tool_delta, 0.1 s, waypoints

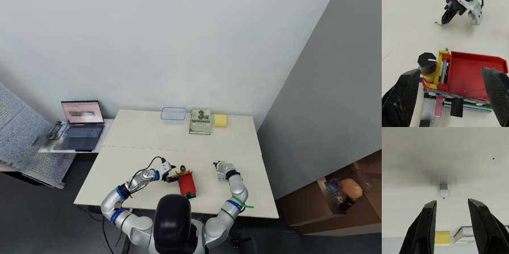R 168 981 448, 1 86 51, -100 -1 4, 28. L -96 831 337, 80 50 33, 38 0 -92, 59. Camera 1021, -2 79 62, 100 2 0

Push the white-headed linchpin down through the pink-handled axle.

R500495518502499499498 L500500500501500501501
